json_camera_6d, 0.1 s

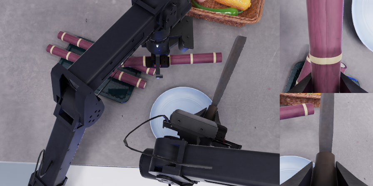R 165 50 687, 46 -56 69, 89 30 -35, 26. L 47 -90 816, 6 36 93, -1 93 -36, 28. Camera 852, -7 -36 -93
{"right": {"position": [0.165, 0.050, 0.687], "rotation": [0.008, -0.769, -0.639, 0.888, 0.299, -0.349], "gripper": 0.026}, "left": {"position": [0.047, -0.090, 0.816], "rotation": [0.998, -0.011, -0.056, -0.010, 0.932, -0.363], "gripper": 0.028}}

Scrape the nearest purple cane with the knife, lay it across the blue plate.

{"right": {"position": [0.149, 0.052, 0.693], "rotation": [-0.031, -0.773, -0.634, 0.919, 0.227, -0.321], "gripper": 0.000}, "left": {"position": [0.047, -0.090, 0.816], "rotation": [0.998, -0.010, -0.056, -0.011, 0.931, -0.364], "gripper": 0.000}}
